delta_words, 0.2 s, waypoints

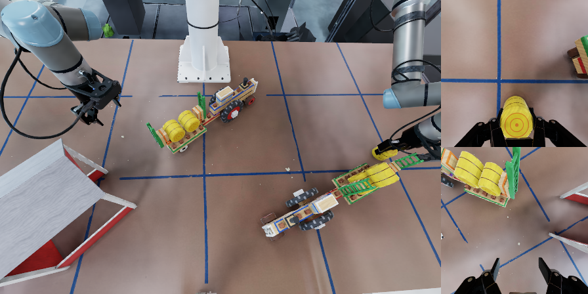R -346 529 360, 0 100 1, -46 0 -89, 84. L 722 669 308, 0 100 1, -100 0 -6, 61. Camera 700, 4 90 42, 100 -5 0

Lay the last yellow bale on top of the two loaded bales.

R right 49 up 37 away 6 tipnear 5 ccw 15 tipright 1 open 1 L left 9 up 64 away 2 tipaway 0 close 10
